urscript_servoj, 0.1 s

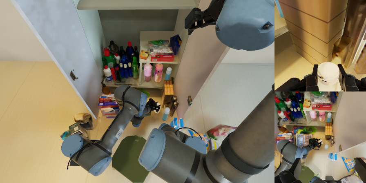R joints 61 -115 50 -49 -76 -28, 251 -237 1168, 47 2 -88, 3 -100 -1, 88. L joints -119 -180 -90 54 74 11, 506 -201 167, 55 -63 -55, -76 -65 0, 34. Camera -169 -44 1474, 53 3 -85, 3 -100 -2
servoj([1.0659, -2.0129, 0.8753, -0.8584, -1.3187, -0.4972]) # right
rq_move(0) # right
servoj([-2.0805, -3.1345, -1.5686, 0.9454, 1.2837, 0.1862]) # left
rq_move(156) # left

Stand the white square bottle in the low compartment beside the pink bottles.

servoj([-2.1135, -3.0394, -1.6151, 0.9158, 1.4108, 0.0956]) # left
rq_move(255) # left
